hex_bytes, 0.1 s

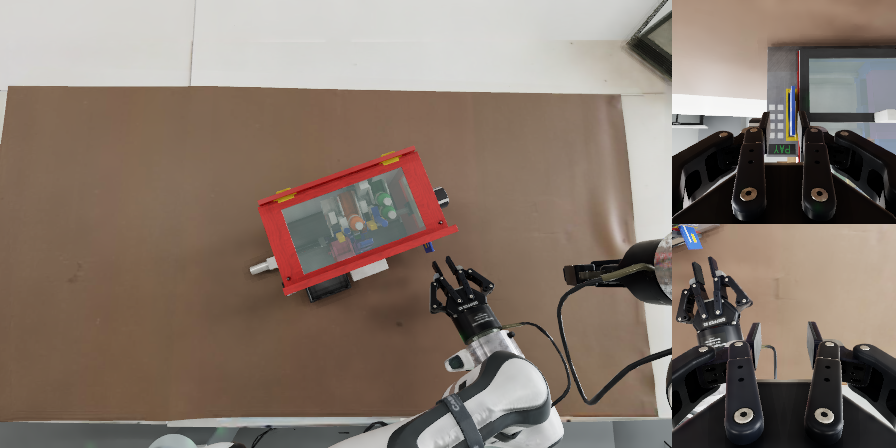R 382 549 6, 0 100 0, 100 0 6, 40. L 241 779 27, -29 48 83, -95 0 -33, 28. Camera 890, 2 99 14, 100 -2 0

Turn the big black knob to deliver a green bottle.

8008008008008008008A18017FF806800800800AE8
